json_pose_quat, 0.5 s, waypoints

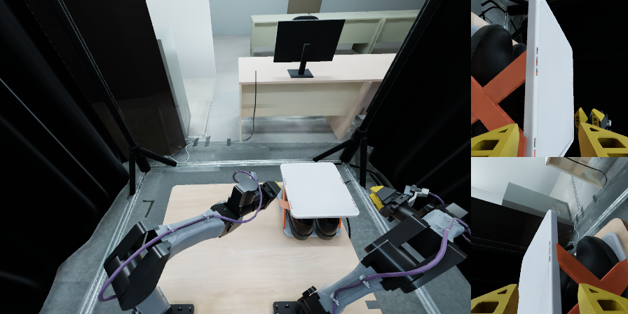R 318 -520 206, 91 38 -18, -2 -38 -92, 38. L 336 -162 210, 55 -77 -31, 4 -35 94, 39. Camera -57 -24 796, 70 0 -71, -2 -100 -2
{"right": {"position": [0.318, -0.520, 0.206], "rotation": [0.464, -0.704, 0.306, -0.442], "gripper": 0.038}, "left": {"position": [0.336, -0.162, 0.210], "rotation": [0.541, 0.789, 0.179, 0.228], "gripper": 0.039}}

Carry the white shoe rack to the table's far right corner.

{"right": {"position": [0.316, -0.514, 0.215], "rotation": [0.496, -0.681, 0.338, -0.420], "gripper": 0.039}, "left": {"position": [0.330, -0.153, 0.192], "rotation": [0.527, 0.801, 0.201, 0.202]}}
